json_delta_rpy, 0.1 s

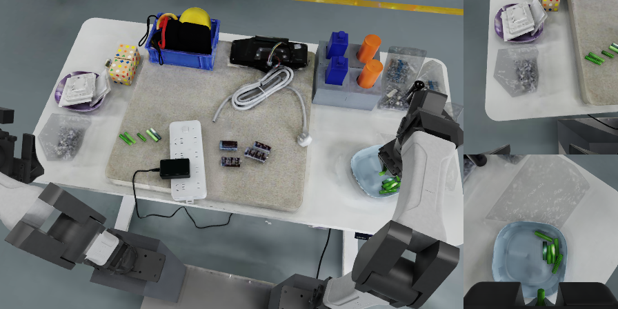R 329 -329 112, 23 -29 -93, -77 -63 1, 6. L 115 467 173, 56 -1 -83, 1 -100 1, 73. Camera -59 -45 873, 41 10 -91, 23 -97 0

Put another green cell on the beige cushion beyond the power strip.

{"right": {"position": {"x": -0.1, "y": -0.5, "z": -0.3}, "rotation": {"roll": 0.0, "pitch": 0.2, "yaw": -0.1}, "grip": 0.00}}
